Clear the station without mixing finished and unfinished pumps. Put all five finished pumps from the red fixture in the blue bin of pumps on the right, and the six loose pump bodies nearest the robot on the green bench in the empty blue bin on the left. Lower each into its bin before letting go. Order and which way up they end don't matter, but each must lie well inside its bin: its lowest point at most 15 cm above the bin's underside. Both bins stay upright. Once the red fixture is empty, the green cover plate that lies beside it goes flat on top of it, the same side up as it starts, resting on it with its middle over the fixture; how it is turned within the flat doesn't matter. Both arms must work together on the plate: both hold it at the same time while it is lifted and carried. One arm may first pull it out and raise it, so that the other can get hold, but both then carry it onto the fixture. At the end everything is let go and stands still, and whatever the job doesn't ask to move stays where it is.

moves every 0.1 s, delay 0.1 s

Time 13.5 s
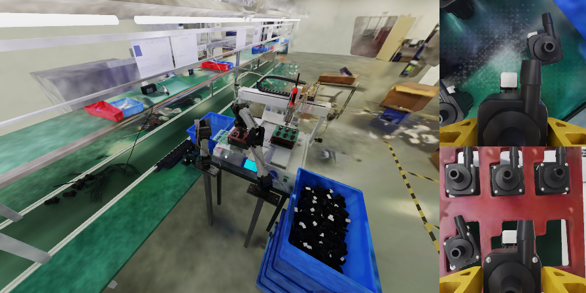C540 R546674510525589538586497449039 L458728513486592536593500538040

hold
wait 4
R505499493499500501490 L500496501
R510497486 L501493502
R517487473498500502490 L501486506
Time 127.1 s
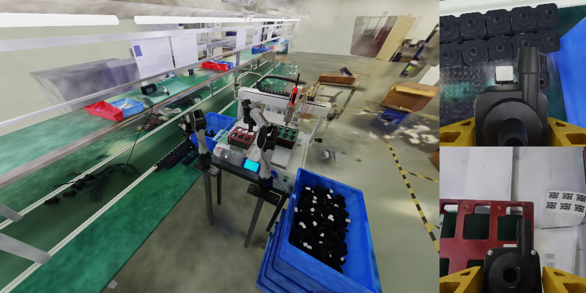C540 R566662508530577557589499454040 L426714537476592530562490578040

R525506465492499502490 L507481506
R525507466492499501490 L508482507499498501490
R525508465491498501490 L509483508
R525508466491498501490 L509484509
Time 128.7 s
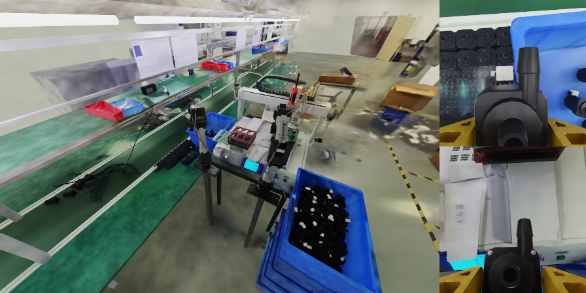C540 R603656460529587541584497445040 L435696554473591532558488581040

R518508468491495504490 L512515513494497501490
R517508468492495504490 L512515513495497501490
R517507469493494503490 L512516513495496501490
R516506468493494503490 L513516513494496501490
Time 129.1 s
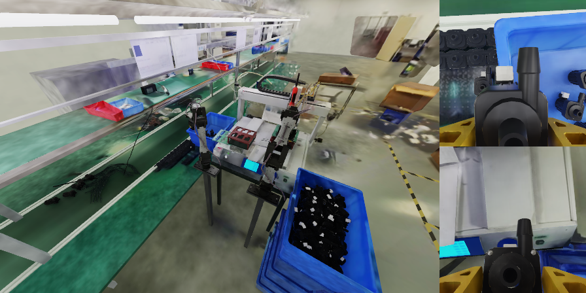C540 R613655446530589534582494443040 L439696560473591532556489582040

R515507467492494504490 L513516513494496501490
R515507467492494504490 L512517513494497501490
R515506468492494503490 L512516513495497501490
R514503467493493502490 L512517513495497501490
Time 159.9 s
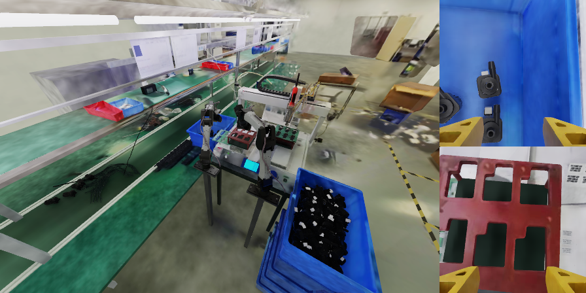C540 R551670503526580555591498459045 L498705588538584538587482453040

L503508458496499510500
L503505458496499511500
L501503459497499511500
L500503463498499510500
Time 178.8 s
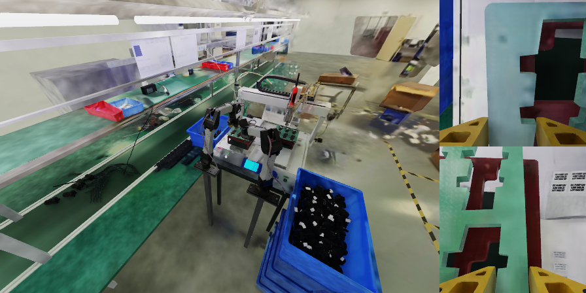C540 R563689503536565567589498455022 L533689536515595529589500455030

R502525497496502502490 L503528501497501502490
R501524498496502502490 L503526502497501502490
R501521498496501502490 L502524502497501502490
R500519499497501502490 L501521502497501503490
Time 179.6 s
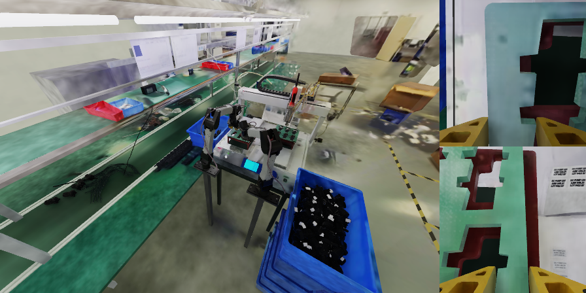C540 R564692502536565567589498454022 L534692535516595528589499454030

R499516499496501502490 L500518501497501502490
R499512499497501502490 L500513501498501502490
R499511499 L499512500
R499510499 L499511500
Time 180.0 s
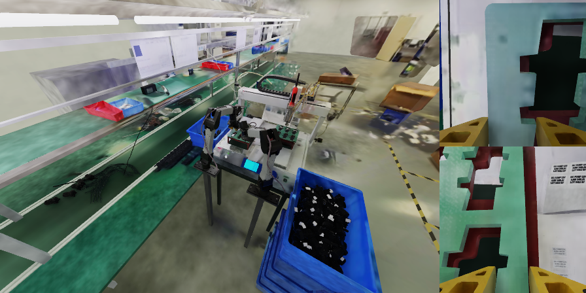C540 R564693502536566566588498453022 L535694536516595528588499453030

R499510499 L498510500
R499509499 L498510499498500503490
R499509499 L498510499498500503490
R499509499497500500514 L498509499498500503514
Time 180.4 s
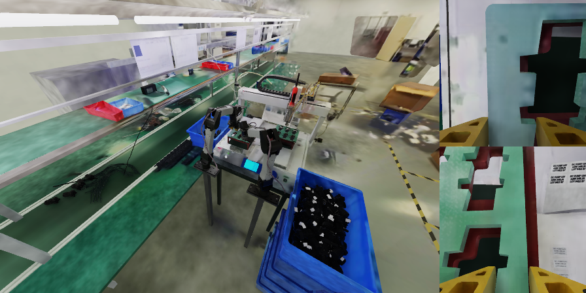C540 R564693502536566566588498453022 L535694536516595528588499453030

R499509499498500500511 L497510500498499503509
R500508499498500499507 L496509498498499503505
R502508498497499498500 L495509497497499503500
R501508498496499497500 L495509497497499503500
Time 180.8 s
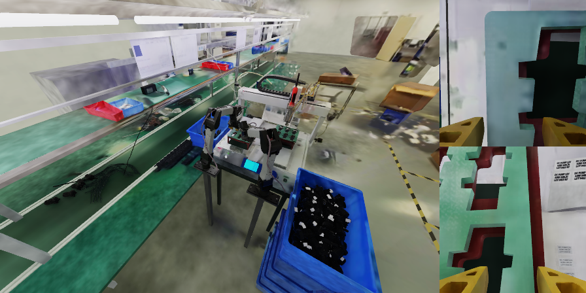C540 R563694503535566566588501452033 L536694536517594528588498453039

R501508497496499497500 L496509496497500503500
R502508498497499497500 L496509496497500503500
R502499498497499497500 L496500496497500503500
R501491497496499497500 L496491496497500503500
R501471495497499497500 L494472495499500502500
R501451495 L493452496502500500500
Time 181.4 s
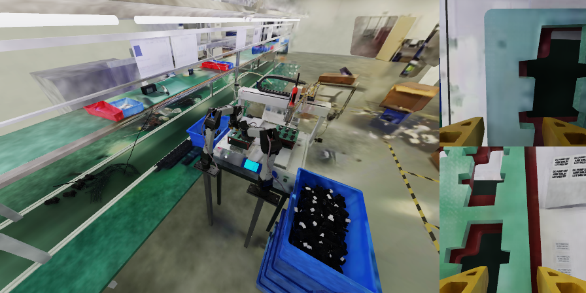C540 R563693501535570562588498452033 L534694535514596524588499453039

R501436486503499498500 L485436494511500494500
R502424478507499499500 L476430490518500490500
R503419469509499499500 L465427483522500489500
R501418468510499499500 L462426479523500489500
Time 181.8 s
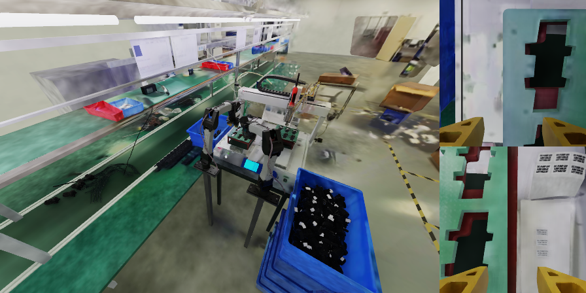C540 R564683494535574558588495452033 L531681533519593532589498454039

R501439480509499498500 L473449484516501494500
R503460492509500497500 L484473489508501498500
R505476497506501496500 L491491495503501501500
R506480497505500495500 L492495496
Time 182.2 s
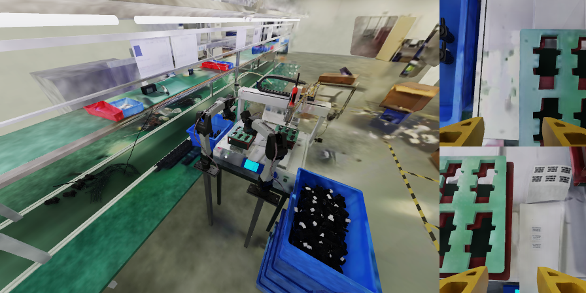C540 R563670489533572561588500453033 L524666529526585546589498454039

R505480497505500495500 L493494496
R505480497505500495500 L493494497
R505481497504500496500 L494493497
R505484498504500497500 L495492497
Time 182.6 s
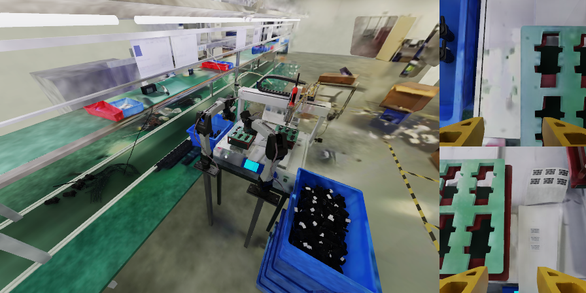C540 R564667488535570563588499452033 L524667529526585546588499453039

R503490499502500498500 L496493497
R501497500 L497496497
L498500499
R499502500
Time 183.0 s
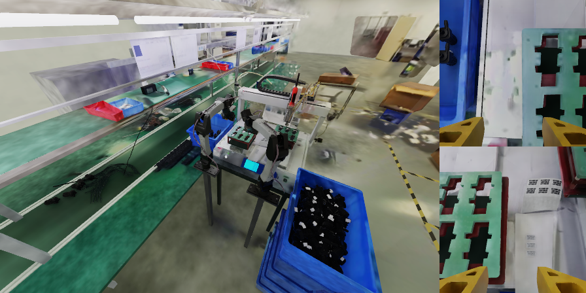C540 R565664488536567564588498452033 L523665529526584547588499453039

R499502500
R499502501
R499502501
R499502501
R499503501
R499502501
R499502501
R499503501
R499503501
R499503501
R499502500
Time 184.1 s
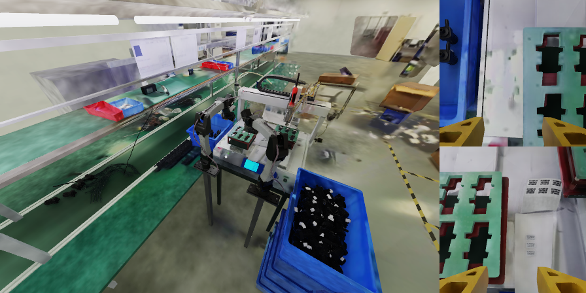C540 R565664488536568564588498452033 L523665529526584547588499453039

hold
hold
hold
hold
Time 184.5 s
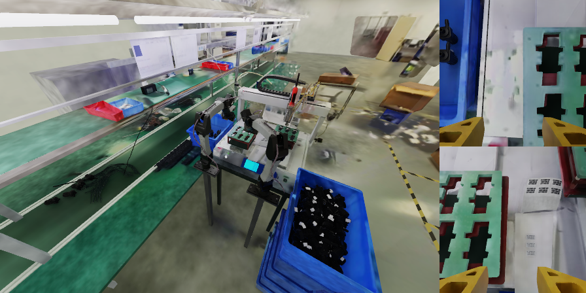C540 R564664488536568564588498452033 L523665529526584547588499453039

hold
hold
hold
hold
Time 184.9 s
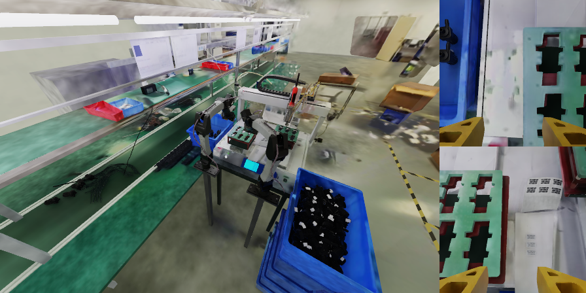C540 R564664488536568564588498453033 L523665529526584547588499453039

hold
hold
hold
hold
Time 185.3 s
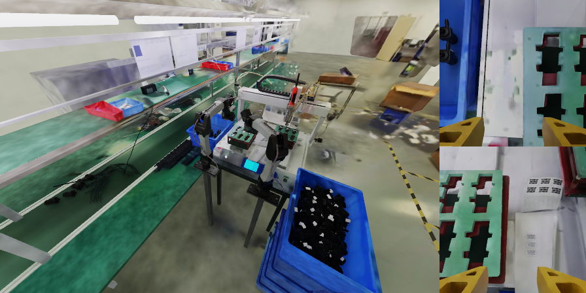C540 R564664488536568564588498453033 L523665529526584547588499453039

done
